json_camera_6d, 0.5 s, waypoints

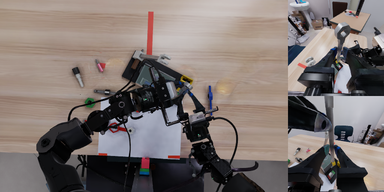R 123 -16 1018, -30 -95 4, 95 -30 2, 12. L 117 -23 963, 89 -26 37, 30 95 -6, 15. Camera 1209, 0 -7 -100
{"right": {"position": [0.123, -0.016, 1.018], "rotation": [0.010, -0.049, -0.999, 0.954, -0.298, 0.025], "gripper": 0.012}, "left": {"position": [0.117, -0.023, 0.963], "rotation": [0.334, -0.159, -0.929, 0.297, 0.953, -0.057], "gripper": 0.015}}

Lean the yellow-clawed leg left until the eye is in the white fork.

{"right": {"position": [0.124, -0.016, 1.020], "rotation": [0.005, -0.056, -0.998, 0.955, -0.296, 0.022], "gripper": 0.000}, "left": {"position": [0.094, -0.017, 0.954], "rotation": [0.333, -0.161, -0.929, 0.300, 0.952, -0.057], "gripper": 0.025}}
